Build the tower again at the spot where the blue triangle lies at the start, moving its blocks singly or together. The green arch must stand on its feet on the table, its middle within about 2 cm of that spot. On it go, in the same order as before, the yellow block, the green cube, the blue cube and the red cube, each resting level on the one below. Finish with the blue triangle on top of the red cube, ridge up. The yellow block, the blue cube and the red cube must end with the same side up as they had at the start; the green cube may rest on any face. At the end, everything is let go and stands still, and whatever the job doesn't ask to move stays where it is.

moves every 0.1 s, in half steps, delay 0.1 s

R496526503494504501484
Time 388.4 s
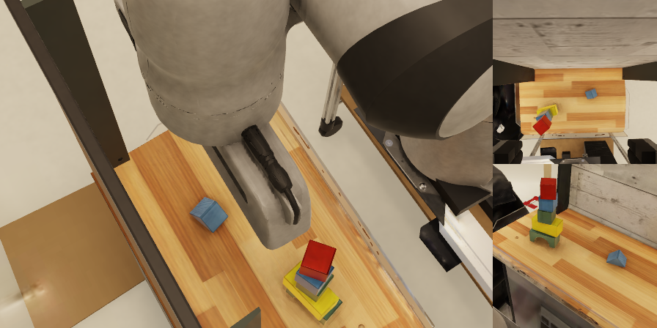C567 R495635308501600503450498587080e593548364

R493552506490510500484
R488592513482520502500
R487628517478528500507
R488648521478536500507
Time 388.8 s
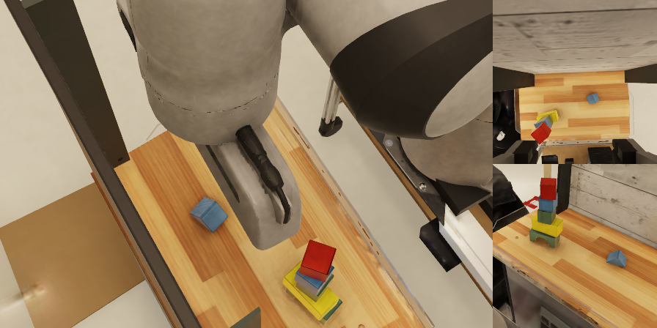C567 R493641308498600498453501588057e592547363

R489656525480540500507
R490656529486546501507
R490654531490550502507
R490654533497556505507
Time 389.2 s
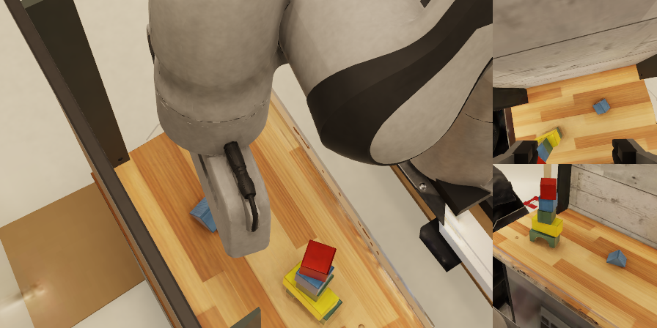C567 R491661312494599487470511595057e580543358

R493654534503560504507
R497628525505550503507
R500602518508540500507
R498570513508526500507
